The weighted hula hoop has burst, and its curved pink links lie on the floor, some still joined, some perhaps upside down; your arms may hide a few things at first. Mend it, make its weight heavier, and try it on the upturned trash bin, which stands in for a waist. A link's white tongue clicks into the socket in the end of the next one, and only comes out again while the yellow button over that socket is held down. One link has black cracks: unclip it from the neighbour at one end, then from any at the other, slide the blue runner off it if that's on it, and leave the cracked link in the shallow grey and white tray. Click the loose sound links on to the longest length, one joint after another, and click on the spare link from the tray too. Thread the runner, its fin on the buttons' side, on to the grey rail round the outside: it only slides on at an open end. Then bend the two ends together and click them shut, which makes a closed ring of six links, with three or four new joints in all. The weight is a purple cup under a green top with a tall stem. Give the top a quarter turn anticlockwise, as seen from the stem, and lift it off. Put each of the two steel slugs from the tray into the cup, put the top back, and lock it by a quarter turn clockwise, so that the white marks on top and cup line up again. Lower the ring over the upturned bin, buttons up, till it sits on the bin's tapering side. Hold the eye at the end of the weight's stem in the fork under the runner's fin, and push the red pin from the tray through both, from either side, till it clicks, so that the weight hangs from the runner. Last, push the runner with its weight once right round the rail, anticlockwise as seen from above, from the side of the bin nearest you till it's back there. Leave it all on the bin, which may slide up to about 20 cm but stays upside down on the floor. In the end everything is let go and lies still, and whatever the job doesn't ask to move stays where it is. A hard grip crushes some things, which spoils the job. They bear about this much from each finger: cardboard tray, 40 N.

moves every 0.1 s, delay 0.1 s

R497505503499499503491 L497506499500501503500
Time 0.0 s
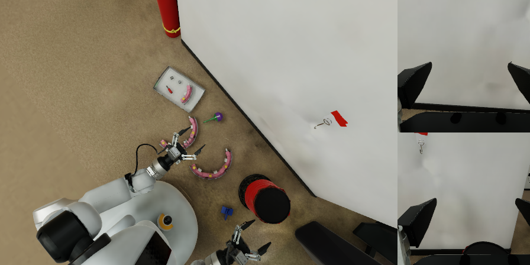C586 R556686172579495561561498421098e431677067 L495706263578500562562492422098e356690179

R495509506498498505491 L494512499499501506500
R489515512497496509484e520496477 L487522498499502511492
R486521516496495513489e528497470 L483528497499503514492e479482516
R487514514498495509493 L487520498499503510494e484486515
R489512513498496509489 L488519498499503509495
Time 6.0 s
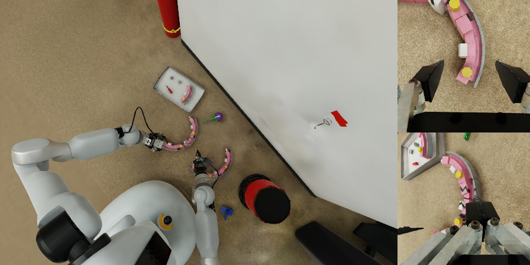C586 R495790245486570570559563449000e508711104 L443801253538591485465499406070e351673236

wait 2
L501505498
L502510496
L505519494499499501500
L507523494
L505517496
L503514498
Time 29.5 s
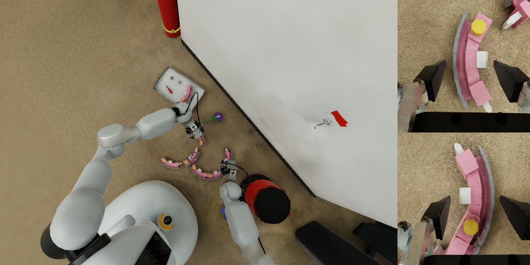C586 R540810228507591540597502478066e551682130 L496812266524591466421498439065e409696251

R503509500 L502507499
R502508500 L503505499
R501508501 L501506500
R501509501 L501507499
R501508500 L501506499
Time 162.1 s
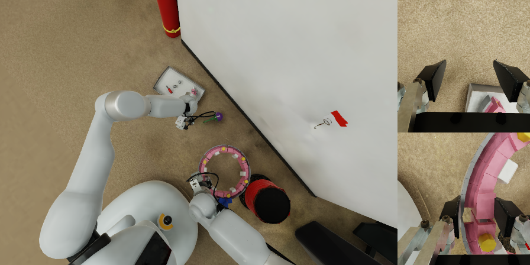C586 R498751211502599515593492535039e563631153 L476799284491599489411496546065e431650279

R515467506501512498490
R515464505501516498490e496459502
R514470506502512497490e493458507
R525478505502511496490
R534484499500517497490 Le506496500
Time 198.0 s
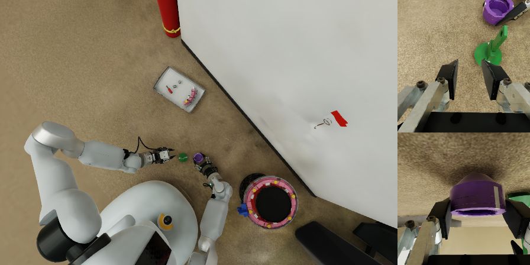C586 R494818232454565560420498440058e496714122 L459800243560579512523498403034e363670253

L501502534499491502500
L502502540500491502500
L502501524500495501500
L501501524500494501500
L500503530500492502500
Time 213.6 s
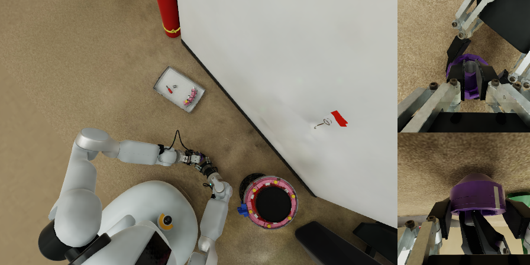C586 R494818232454565560420498440058e496714122 L500810231557582489483498402016e387692249

L499508500
R498500500 L497509500
R497500500 L497509500500500501514
R497500500 L496509500
R497500500 L496509500
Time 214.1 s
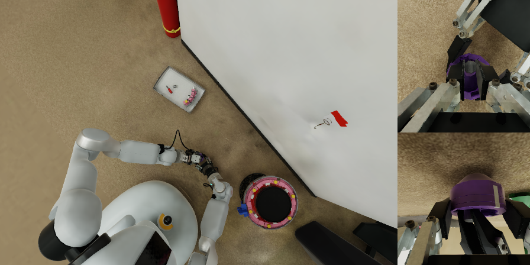C586 R495818232454565560420499440058e496714122 L501811231558581488482498402019e387692249

R496500500 L496509499500499502496
R496500500 L496509499
R496500500 L496509499
R496500500 L494506500
R496500500 L494505500
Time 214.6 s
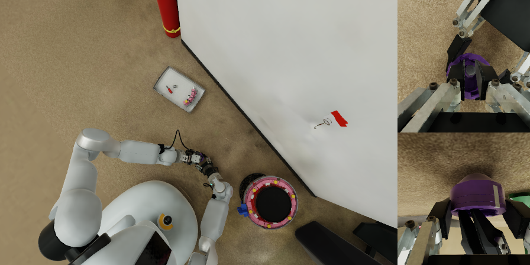C586 R495818232454565560420499440058e496714122 L501811231558581488482498402016e387692249

R496500500 L492503500
R497500500 L494502500
L497500500e498500499
L498501500
hold
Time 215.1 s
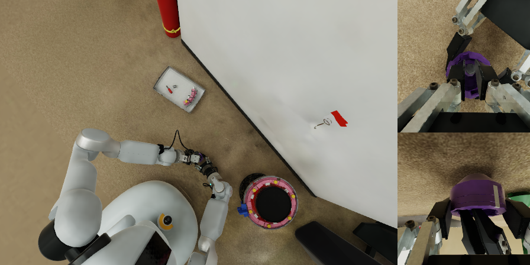C586 R494818232454565560420498440058e496714122 L499811231557582489483498401016e387692249

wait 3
L499494500
L499488501
L501484501
L500484502
L500490501
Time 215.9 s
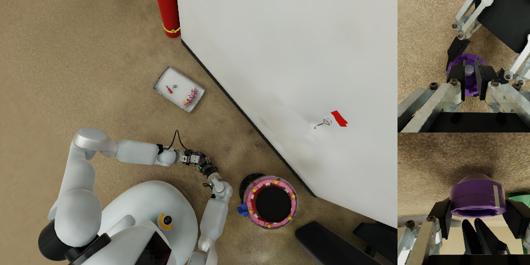C586 R494818232454565560420498440058e496714122 L499806231556582488483498402016e385691249

L500496502
hold
hold
L499500502
L499500502
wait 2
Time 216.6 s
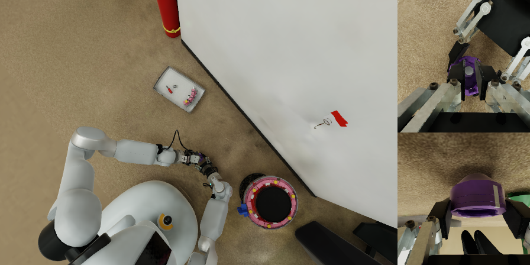C586 R494818232454565560420498440058e496714122 L499805231556582489483498401016e384690250

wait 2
L498500505500498501505
L496500510499495502505
L493500520498490504505
L490500527497487505500
L489499532497485505500
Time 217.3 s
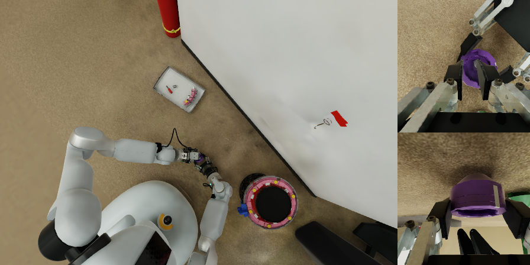C586 R494818232454565560420498440058e496714122 L495806238553585493497494400022e382689250

L487499534497483505500
L487499534497482505500
R500501500 L487499534498483505500
R500501500499500499490 L488499534498483504505
L488500534498482504505
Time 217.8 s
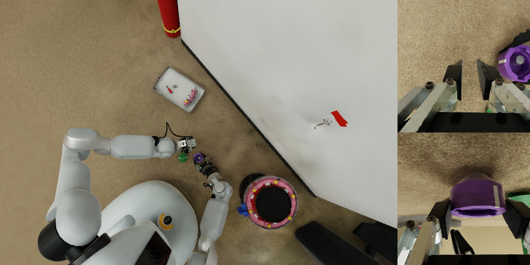C586 R494818232454565560420498440058e496714122 L488805256545589504529490405023e379689248

R499501500498500498490 L487501535499482504505
R498501500 L488500534499482503500
R497501500498500499490 L488500533499481502500
R497501500 L488500534499481502500e502501500
R497500500e505499498 L494501518500490501500e503498505
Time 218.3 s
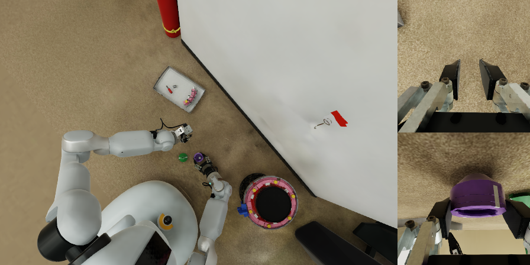C586 R494818232455568558420498440058e496714122 L480806273536592516560490421028e378690246

R498500500499500499490e505499498 L494499522501490501500
R500501499 L489501527500484501500
L488500536501481500500
L488501534501481500500
L493501520501489500500
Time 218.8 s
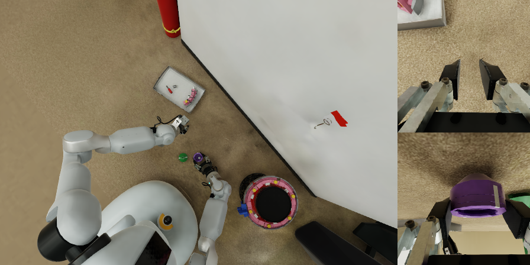C586 R493818232456568558420499440058e496714122 L475805286530592525577492437028e379691245

L494500519501489500506
L490501526501484500506e506504498
L488500534502482499500e506505498
L488500536503482498500
L489500535503481497500
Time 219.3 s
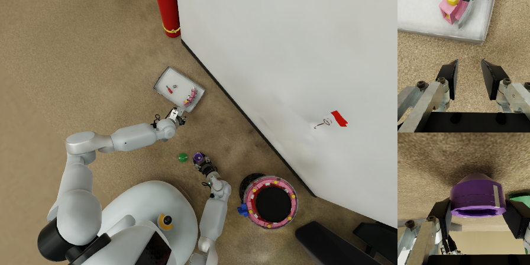C586 R493818232456568558420499440058e496714122 L469805299522591535591493460033e381693244

L488500534503481498500
L494500521502489499500
L495500521503489498500
L491500528504485496500
L488500534504482496500
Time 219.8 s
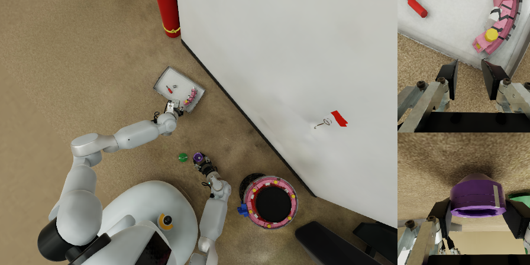C586 R493818232456569558420499440058e496714122 L462805314514588545599490489034e386697241

L487500535505482496500
L489500532505483496500
L489501528504485496500
L493500521503489497500
L495500517503492497500e512506495
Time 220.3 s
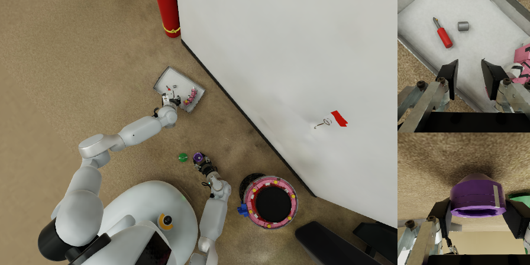C586 R493818232456569558420499440058e496714122 L456805328506584554598484513034e391700240

L497501514503493497500e511506495
L497501512502493497500
L498500511502494498500
L500499510502496498500
L501500506501497499500
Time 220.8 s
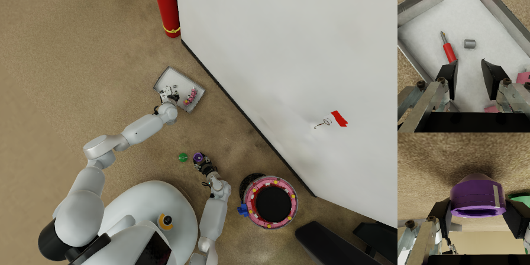C586 R493818232456569558420499440058e496714122 L454805335502581558595480524034e395702239

L500500506501497499500
L501500506501497498500
L500500507502497498500
L501500506501497499500
L502500502
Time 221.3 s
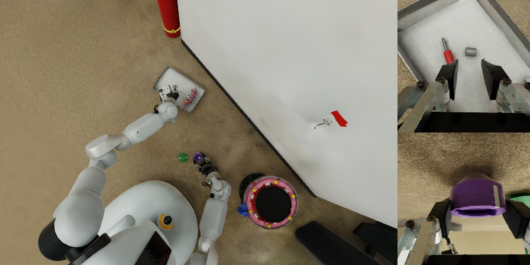C586 R493818232456569558420499440058e496714122 L452806338500580560593478529034e397702239

L503499501
L502500500
L502500500
L502500500
L502500500
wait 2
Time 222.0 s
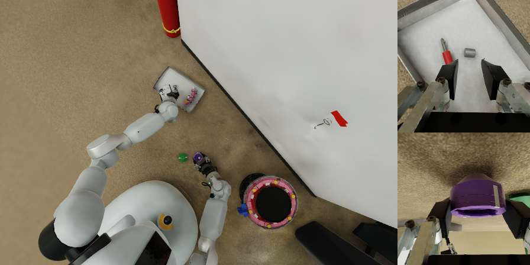C586 R493818232456569558420499440058e496714122 L453806338500580560593478530034e399702240

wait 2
L501504502
L502508504
L502515508
L501519511
L498515507
L496513506
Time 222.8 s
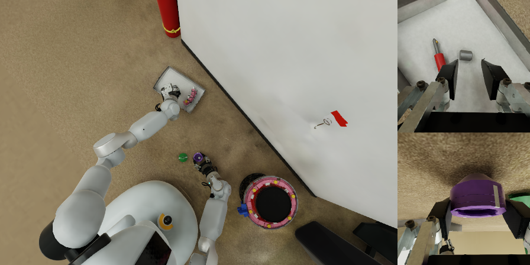C586 R493818232456569558420499440058e496714122 L454811342500580560593477530034e406702241

L499512507
L499511507500501500500
L498510505
L497507502
L499506501
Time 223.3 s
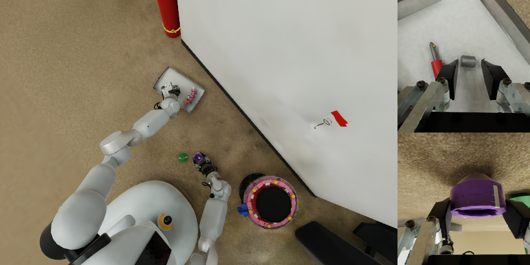C586 R493818232456569558420499440058e496714122 L454816346501580560593477530034e413702243

L501506503
L499507504
L499506503
L498505502500500501481
L499504501500500501481
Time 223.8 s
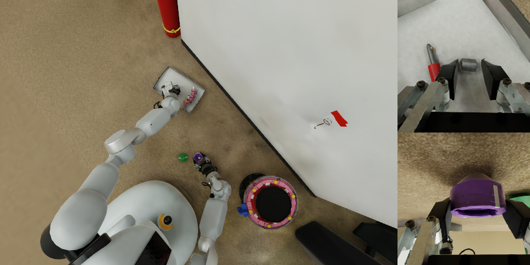C586 R493818232456569558420499440058e496714122 L454818348501580561593476529031e417701245

L500503500500500501472
L500502499500501500478
L500502498500501500479
L499502498499501500479
L499502498
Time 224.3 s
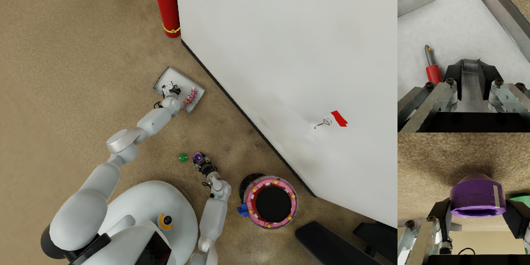C586 R493818232456569558420499440058e496714122 L454818348501579561593477529021e419701245

L499502498
L499502498
L499501498
L499501498
L499501499
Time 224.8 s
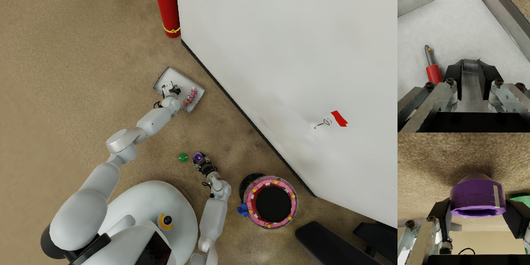C586 R493818232456569558420499440058e496714122 L454818348501579561593477529021e417701245

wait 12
L499497499
L499492499
L500477500
L502463503
L508460500501504501490
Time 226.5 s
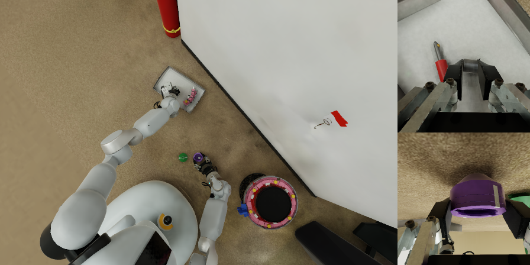C586 R493818232456569558420499440058e496714122 L452815345500581559593479530021e411701244

L513464491500508502490
L515477480498512503490
L516488472496515505490
L516494469496516506490
L516494470496516506490
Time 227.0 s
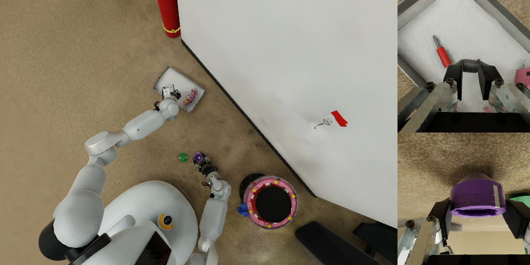C586 R493818232456569558420499440058e496714122 L458805333505585552599489510021e396700243

L510494484498510503490
L510494484499510502490
L510495476498514504490e489498497
L509496483498510503490e493500496
L510496483498510502490
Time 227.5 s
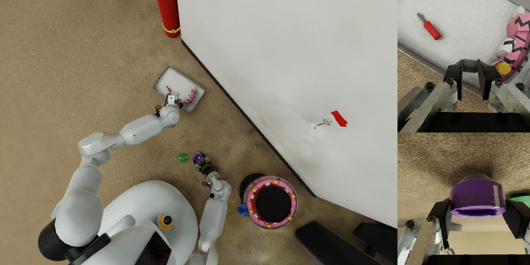C586 R493818232456569558420499440058e496714122 L462805320508589545599496489021e391698242

L512495477498514503490
L510496483499510502490
L511495482499510502490
L512495476498515503490
L510496482499511502490
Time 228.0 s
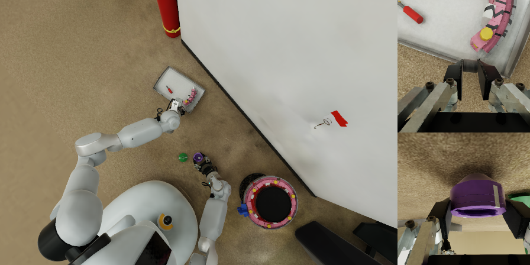C586 R493818232456569558420499440058e496714122 L466805310512592538595500470021e388697242

L510496483499511501490
L512496476498515502490
L509496483499510501490
L511496482499510501490e497490512
L512496476499515502490e497487516
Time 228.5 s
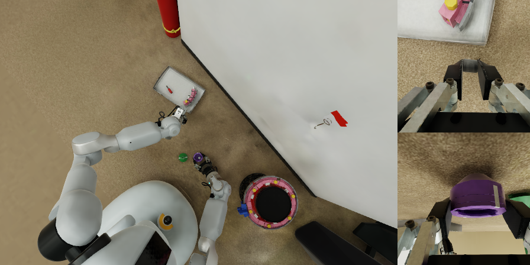C586 R493818232456569558420499440058e496714122 L470805298515594531587502451021e385695244

L512495483500511500490
L512495482499511500490
L513495477499516501490
L512495484500511500490e501488514
L512495483500511499490e503487516
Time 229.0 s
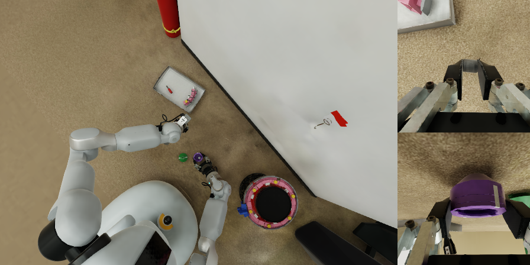C586 R493818232456569558420499440058e496714122 L474805285519595523573502432021e384691248

L513495479500515500490
L511496482499511500490
L513496481499511499490
L515496476500515499490e506488515
L511496481500511499490e507487516
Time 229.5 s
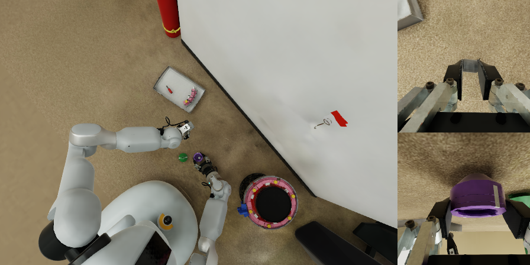C586 R493818232456569558420499440058e496714122 L479806274522596517556501417021e385688253

L511495482500512498490
L514496477500515498490
L511497481499511499490
L513496480499511498490e510492511
L516496475500515497490e512490514
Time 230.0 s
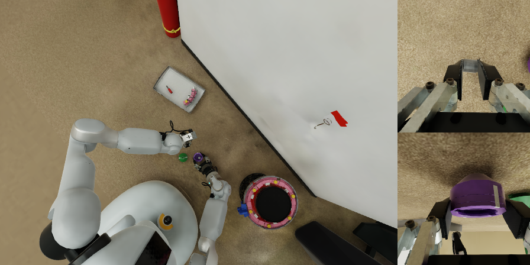C586 R493818232456569558420499440058e496714122 L483806262525596509537499407021e388684257

L512496481501511498490
L511496481500511498490
L515496474500516496490
L513496479500511497490
L512497479500510497490e514494509
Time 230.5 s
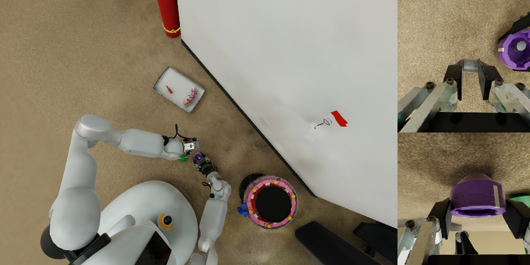C586 R493818232456569558420499440058e496714122 L487806249529596501513498401021e393682262

L515496479501513496490e516492511
L513496479500512497490
L512496482500509497490
L511496486500508497490
L510496486500507497490
